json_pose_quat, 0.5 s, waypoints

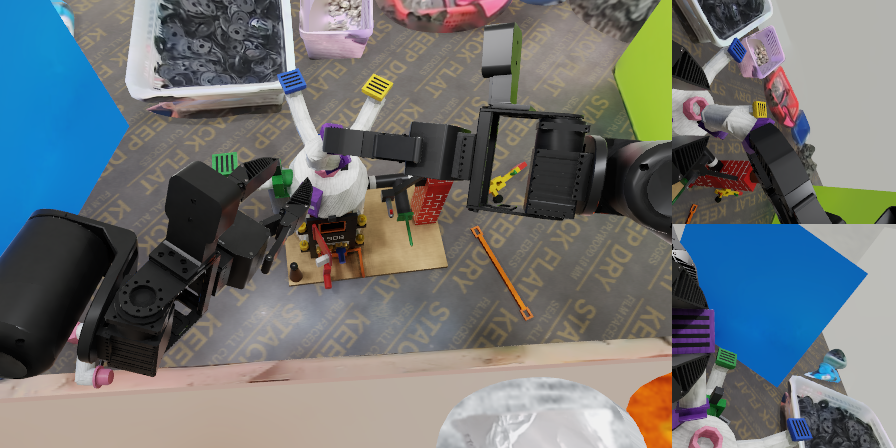R 479 -3 387, 36 87 -35, 46 -49 -74, 36. L 437 59 368, 81 -45 -38, -53 -84 -12, 38. Camera 146 3 873, 42 0 -91, 0 -100 0
{"right": {"position": [0.479, -0.003, 0.387], "rotation": [0.495, -0.813, -0.109, -0.285], "gripper": 0.036}, "left": {"position": [0.437, 0.059, 0.368], "rotation": [0.104, 0.789, -0.262, 0.547], "gripper": 0.038}}

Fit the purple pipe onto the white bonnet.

{"right": {"position": [0.430, 0.062, 0.305], "rotation": [0.412, -0.838, -0.335, -0.122], "gripper": 0.000}, "left": {"position": [0.366, 0.206, 0.309], "rotation": [0.272, 0.867, -0.215, 0.359], "gripper": 0.039}}
